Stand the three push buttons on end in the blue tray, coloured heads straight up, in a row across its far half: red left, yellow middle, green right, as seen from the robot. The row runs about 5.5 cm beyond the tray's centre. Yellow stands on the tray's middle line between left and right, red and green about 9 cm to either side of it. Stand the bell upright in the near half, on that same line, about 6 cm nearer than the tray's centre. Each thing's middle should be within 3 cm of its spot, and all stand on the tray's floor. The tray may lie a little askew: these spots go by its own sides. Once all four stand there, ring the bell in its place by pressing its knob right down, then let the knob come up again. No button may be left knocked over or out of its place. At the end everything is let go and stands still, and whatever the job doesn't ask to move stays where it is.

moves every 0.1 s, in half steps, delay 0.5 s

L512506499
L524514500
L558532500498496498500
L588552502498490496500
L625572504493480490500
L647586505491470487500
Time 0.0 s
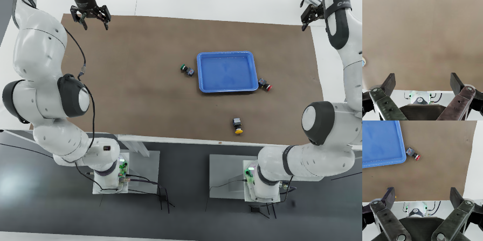C571 R630676404501600493600498492089e610639296 L406698424502599485600498499088e404642316

L655592504485460483500
L655592504483456483500
L653590504479452481500
L651588506479452481500
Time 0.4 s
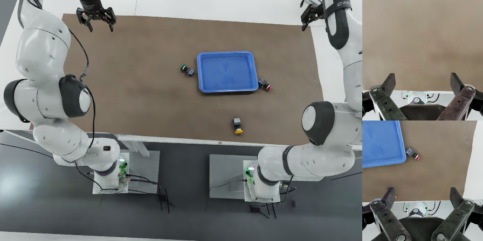C571 R630676404501600493600498492089e610639296 L414702424503599483600497501088e405642317

L651588506475452484491
L651588504473452484491
L653590504471452486485
L653590504471454486493
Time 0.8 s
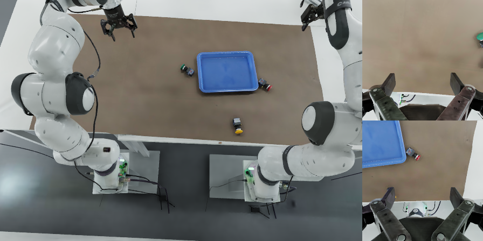C571 R630676404501600493600498492089e610639296 L436715424514596477598490519088e407644321

L653592504469454486491
L651590504467456486500
L649592505465456488500
L649594507463458488500
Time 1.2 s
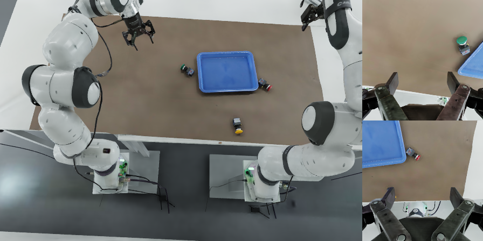C571 R630676404501600493600498492089e610639296 L458728424528591470589486543080e410648329

L643592509469464490500
L637590509473470492500
L615580509482478495500
L597568508488484497500
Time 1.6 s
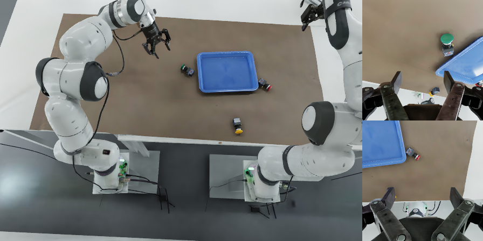C571 R630676404501600493600498492089e610639296 L480742423541583463577489563071e414653338

L569548510492490497500
L549532511496492496500
L531514512498494498500
L521502513500494498500
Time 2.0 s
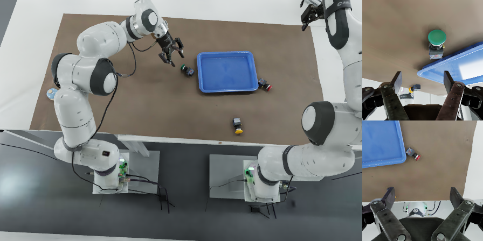C571 R630676404501600493600498492089e610639296 L499757421551575459565497576070e418661347

L517496513500494498500
L517494511
L517496511
L517496509
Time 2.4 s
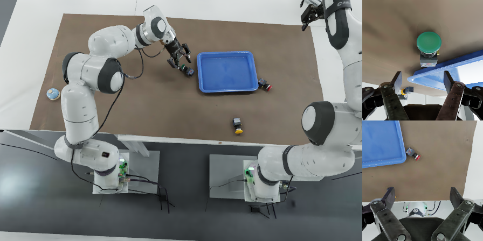C571 R630676404501600493600498492089e610639296 L508766421553573457563500578070e422667352

L514498507
L510500505
L506502504
L502504504
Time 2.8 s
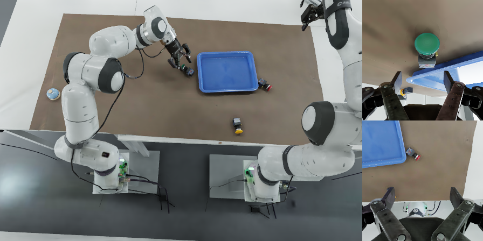C571 R630676404501600493600498492089e610639296 L508766421553573457563500578070e422668353

hold
hold
hold
hold
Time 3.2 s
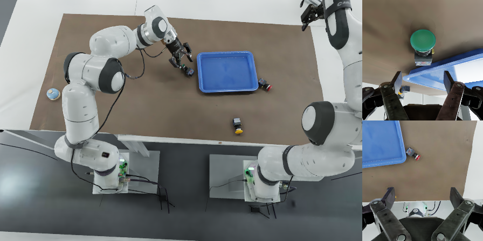C571 R630676404501600493600498492089e610639296 L510765422555573458561500579070e423668353

hold
hold
hold
hold
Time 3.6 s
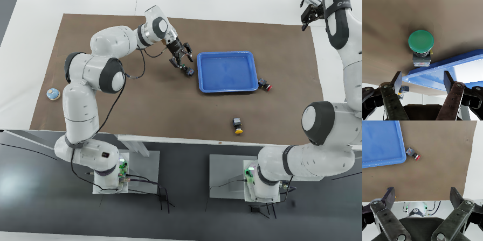C571 R630676404501600493600498492089e610639296 L511766422555573458561500579070e423668353

L498498496
L498498498
L498498498
L498498498
L498496498
L500496498
L500496498
L500504496
L502510494
L507528490
L511546485
L515560483
L517566483
L513556487
L509544491
L504528496
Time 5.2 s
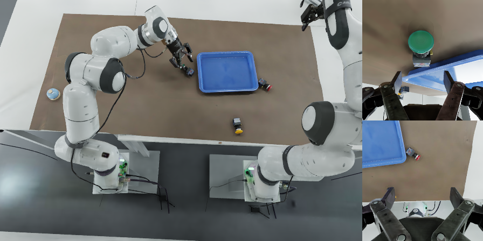C571 R630676404501600493600498492089e610639296 L511767422554573458561500579070e423669353

L502516500
L500512500
L500510500
L500510500
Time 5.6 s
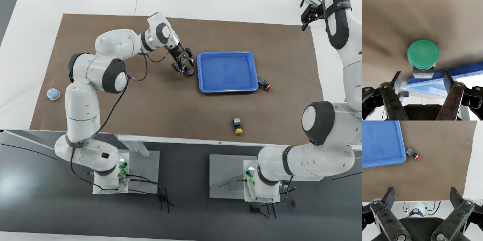C571 R630676404501600493600498492089e610639296 L513774420554573458560501580070e425670354

L500510500
L500510498502502498460
L500508498500500498460
L502504498500500498460
L502500500500500500460
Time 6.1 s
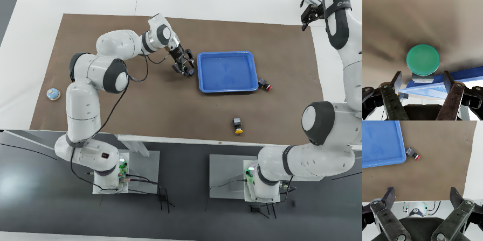C571 R630676404501600493600498492089e610639296 L513776419554573458560501580070e425671355

L500498500500500500460
L500498500500500500466
L500498500500500500466
L500498500500500500466
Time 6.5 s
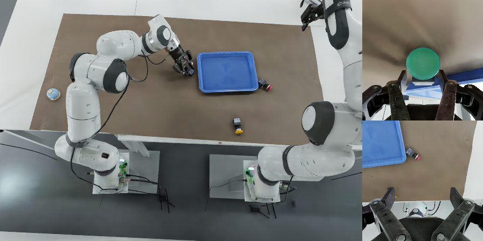C571 R630676404501600493600498492089e610639296 L513777419554573458561500579049e425671355

hold
hold
hold
hold
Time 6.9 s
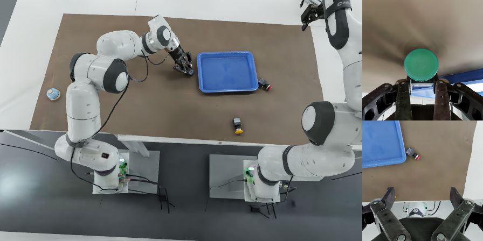C571 R630676404501600493600498492089e610639296 L513777419555573458561500579033e425671355

hold
hold
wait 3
L500486500
L500474500
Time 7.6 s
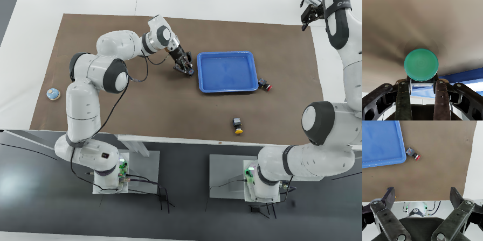C571 R630676404501600493600498492089e610639296 L514777419555572458561500579033e425671355

L514436503504502500490
L526402506508504499490
L551382509524512496490
L567378510538520496490
L573402509550526497490
L573426511560530496490
L571450514562534498490
L567462516564536498490
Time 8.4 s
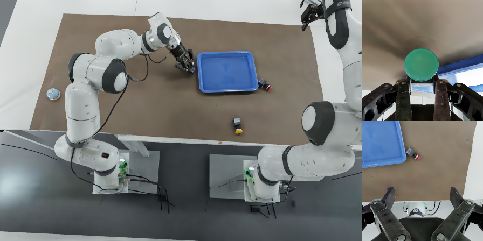C571 R630676404501600493600498492089e610639296 L517770421556572460562496579033e425670353

L565470516562536500490
L567470518562536502490
L569472518562536504490
L571470519565536506490
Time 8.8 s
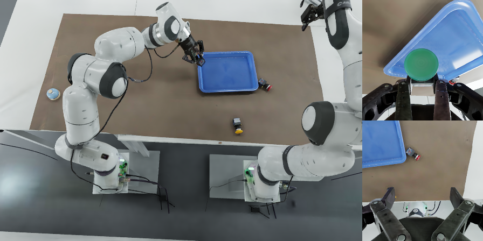C571 R630676404501600493600498492089e610639296 L529755423556578472569475568033e427665348

L576470521565538508490
L578472523563538510490
L578478527563538512490
L580484533563536512490
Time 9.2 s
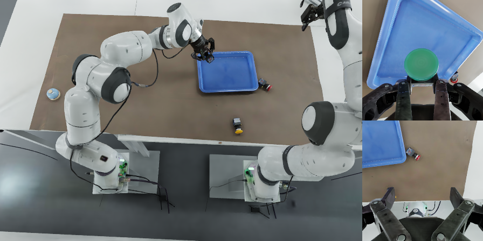C571 R630676404501600493600498492089e610639296 L540751425554583487578456544033e432663344

L585494539563536514490
L589502540561536516490
L591508542561536518490
L593512542563536520490
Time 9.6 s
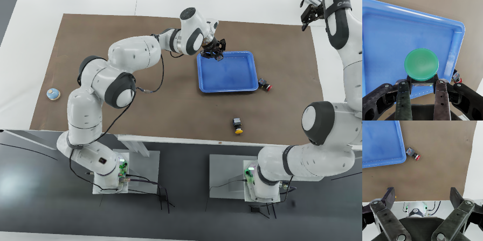C571 R630676404501600493600498492089e610639296 L552747426551586504585448514033e437663341

L593522542564536522490
L591528542564534524490
L587544541562534526490
L585556541562532528490
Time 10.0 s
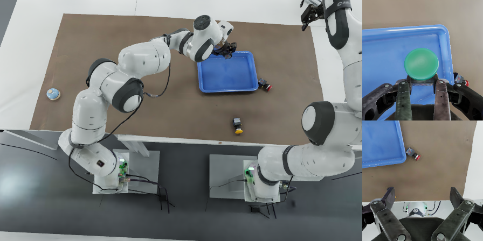C571 R630676404501600493600498492089e610639296 L563745428549585521587454483033e444667339

L575574537556528525490
L566588536547522521490
L550586531535514514490
L536578530525508508490
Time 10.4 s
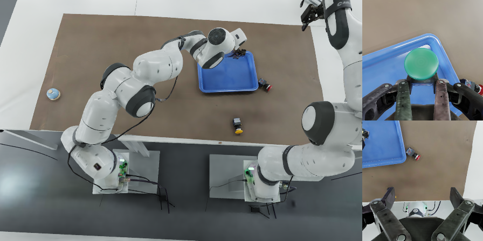C571 R630676404501600493600498492089e610639296 L575749431545581536586472457033e453675339

L524550527518504503490
L516526525514500501490
L509504521512500501490
L509490519510498501490
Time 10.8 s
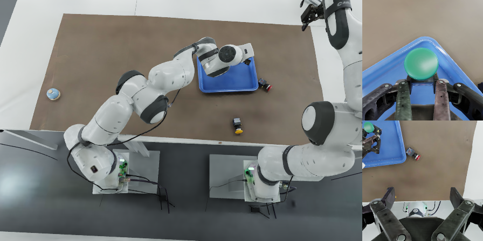C571 R630676404501600493600498492089e610639296 L584762432542577548581493441033e463686338

L509484515510498501490
L507486516510498501490
L505490514508498501490
L505492514508498503490
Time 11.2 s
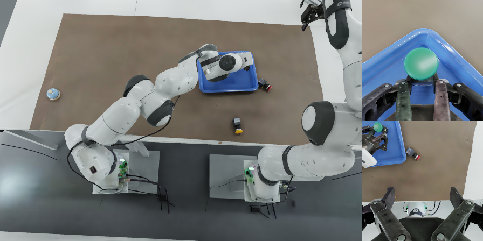C571 R630676404501600493600498492089e610639296 L587773434542575550579497438033e467696339

L505502510506498502490
L504514506
L502524504
L500528504
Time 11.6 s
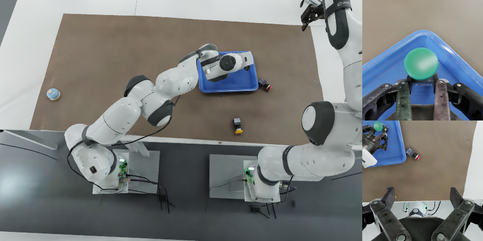C571 R630676404501600493600498492089e610639296 L587772435543575551579497438033e467696339

L500524504
L500518504
L500510504
L500506502
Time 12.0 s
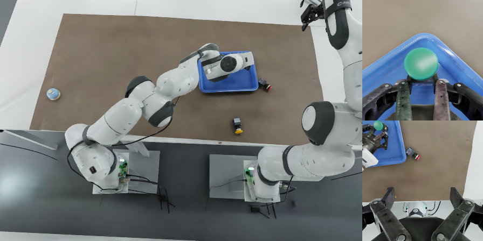C571 R630676404501600493600498492089e610639296 L588772436542574553579500438033e468698339

L500506502
L500506502
L500506502
L498506502
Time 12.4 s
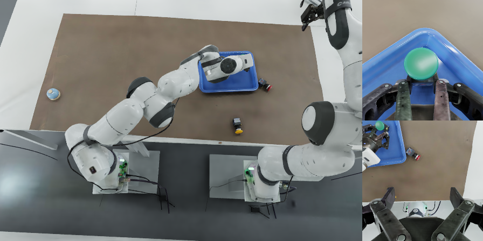C571 R630676404501600493600498492089e610639296 L588776436541574553579500439033e468700339

L498506500
L498506500
L498506500
L498506500
L498504500500500500537
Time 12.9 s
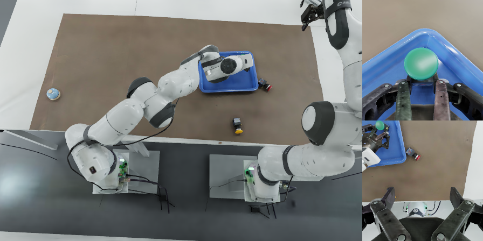C571 R630676404501600493600498492089e610639296 L588776436542574553579500439033e469700339

L498504500500500500537
L498502500500500500537
L498500500500500500531
L495482492500500500519
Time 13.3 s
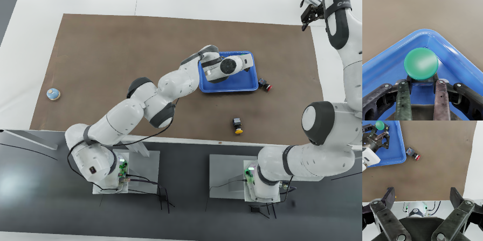C571 R630676404501600493600498492089e610639296 L588776436542573554579500439033e469701339

L491466485500500500507
L477438459
L462414434
L445398399503508514500
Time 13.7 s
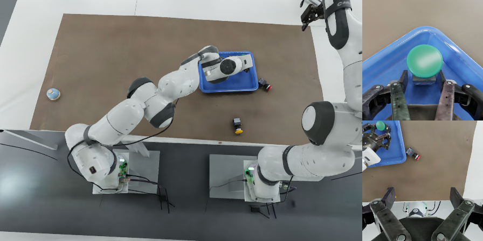C571 R630676404501600493600498492089e610639296 L587778436542574554579500439057e469701339

L432390372504518526500
L429404366506530538500
L428424370509538546500
L432448384509546554500
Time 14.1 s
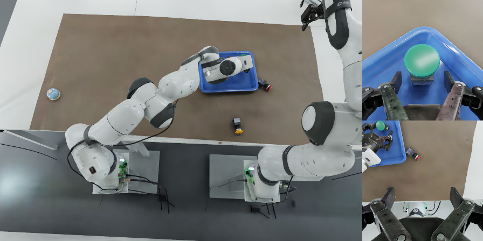C571 R630676404501600493600498492089e610639296 L588776435543572554579500438071e469699338

L443464393509550554500
L453472397509552554500
L462472400509554552500
L464472400507556552500
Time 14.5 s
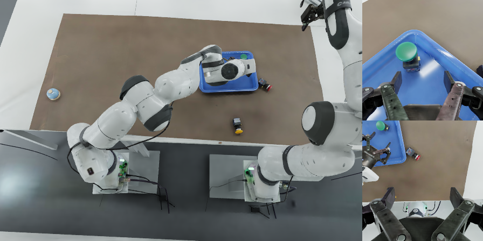C571 R630676404501600493600498492089e610639296 L586763422541573555573510432071e466683330

L466470402507558552500
L468468402507560550500
L470470402507560550500
L470472400507562548500
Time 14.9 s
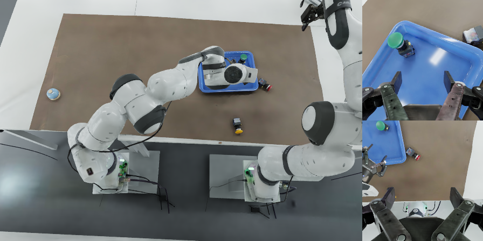C571 R630676404501600493600498492089e610639296 L581759410534579552551531420071e461672325

L472474400505562548500
L472474400505564548500
L474476401503564546500
L474476401503564546500
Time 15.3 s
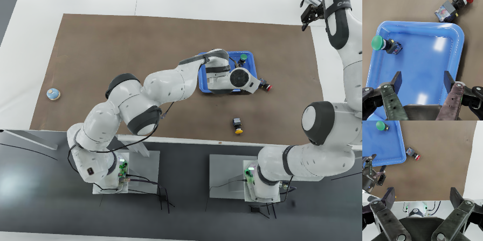C571 R630676404501600493600498492089e610639296 L579757399527584547520543412071e459668323

L476478401501564544500
L476478401499566544500
L480478401499566544500
L482478401497566542500
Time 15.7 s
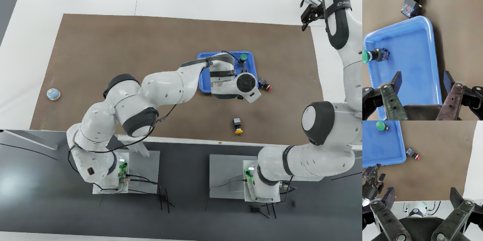C571 R630676404501600493600498492089e610639296 L578757387521588543485547413071e457665321

L484478401495566540500
L486478401493568541500
L486482401491568541500
L488486401488568539500
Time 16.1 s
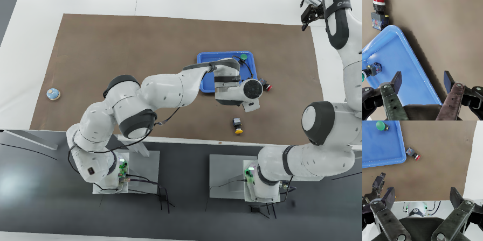C571 R630676404501600493600498492089e610639296 L577757376514591540451541423071e457664319

L492492398486568539500
L493504392484564535500
L497514386482562533500
L497530392484552527500
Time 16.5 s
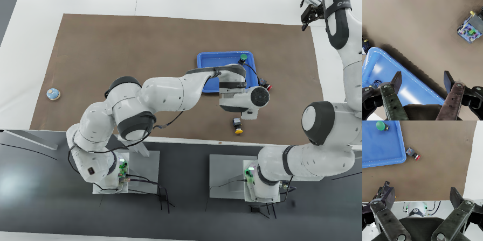C571 R630676404501600493600498492089e610639296 L576757365507593537424529442071e457664318

L498542402485542523500
L497538426487528515500
L497528446491520511500
L496508462492516506500
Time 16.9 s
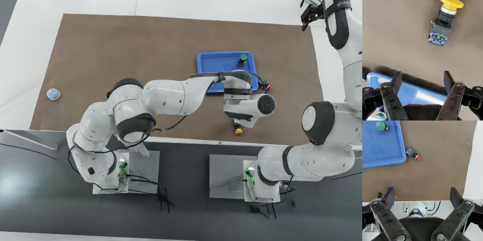C571 R630676404501600493600498492089e610639296 L574758354501594534406513467071e458664316

L498492468492514505500
L500482470494514502500
L500480470494512502500
L500480470494512502500
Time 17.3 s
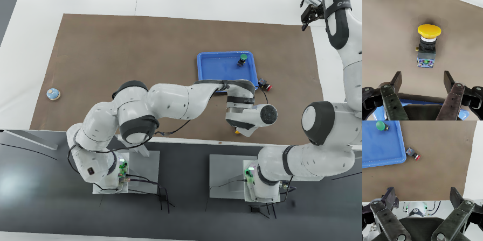C571 R630676404501600493600498492089e610639296 L574766345497595531402503481071e461667316

L500480470494512502500
L498480474494510502500
L495484480494506502500
L489488489
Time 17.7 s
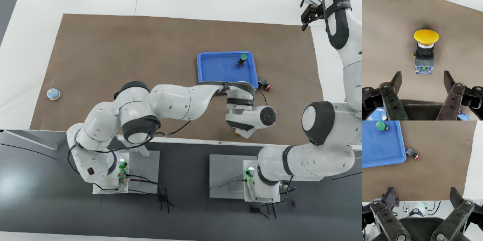C571 R630676404501600493600498492089e610639296 L574769344496595530402501482071e462668316

L488492497
L490496501
L492500501
L494502498
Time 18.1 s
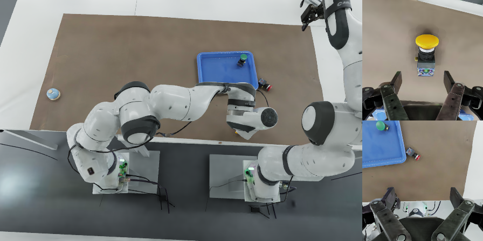C571 R630676404501600493600498492089e610639296 L575767341497596529401501487071e462668316

L496504496
L496502496
hold
hold
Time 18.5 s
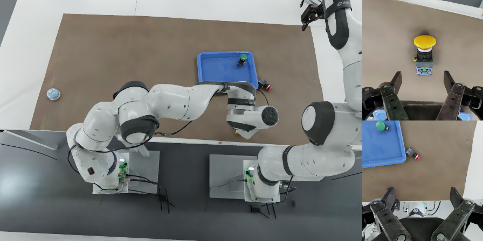C571 R630676404501600493600498492089e610639296 L575766341496596527401500488071e461667316

hold
hold
hold
hold
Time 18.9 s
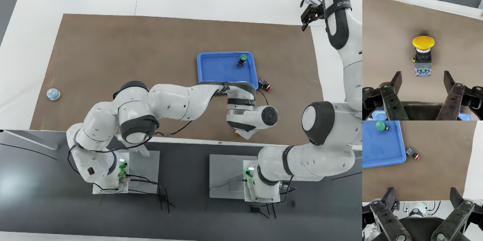C571 R630676404501600493600498492089e610639296 L574766340496596527401499488071e461667316

hold
hold
L502514504
L502526506
